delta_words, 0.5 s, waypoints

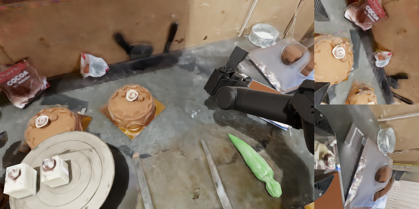R 374 622 596, 64 47 61, 69 0 -72, 74. L -464 491 259, 18 58 79, 98 -1 -21, 108. Camera 709, 0 82 57, 100 0 0

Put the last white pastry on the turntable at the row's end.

R right 9 down 28 away 8 cw 5 close 11
